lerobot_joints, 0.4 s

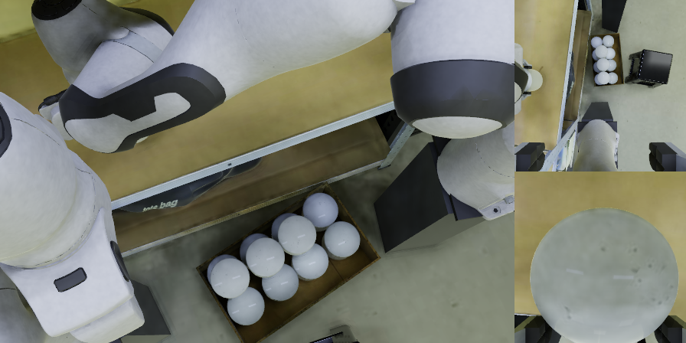R joints 6 33 -23 -106 27 130 85, 260 180 610, -15 -1 -99, 10 -99 0, 77. L joints -2 -75 -3 -158 -1 83 43, 8 211 905, 2 1 -100, -99 -13 -2, 78. Camera -130 93 1409, 28 -10 -95, -34 -94 0
{"right_j1.pos": 6.2, "right_j2.pos": 33.2, "right_j3.pos": -23.3, "right_j4.pos": -106.5, "right_j5.pos": 26.6, "right_j6.pos": 130.0, "right_j7.pos": 85.5, "right_grip.pos": 98, "left_j1.pos": -2.4, "left_j2.pos": -74.9, "left_j3.pos": -2.9, "left_j4.pos": -158.1, "left_j5.pos": -1.5, "left_j6.pos": 82.5, "left_j7.pos": 42.9, "left_grip.pos": 99}

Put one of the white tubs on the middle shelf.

{"right_j1.pos": 3.6, "right_j2.pos": 36.9, "right_j3.pos": -21.8, "right_j4.pos": -103.6, "right_j5.pos": 29.7, "right_j6.pos": 130.7, "right_j7.pos": 82.9, "right_grip.pos": 77, "left_j1.pos": -2.4, "left_j2.pos": -74.9, "left_j3.pos": -2.9, "left_j4.pos": -158.1, "left_j5.pos": -1.5, "left_j6.pos": 82.5, "left_j7.pos": 42.9, "left_grip.pos": 100}
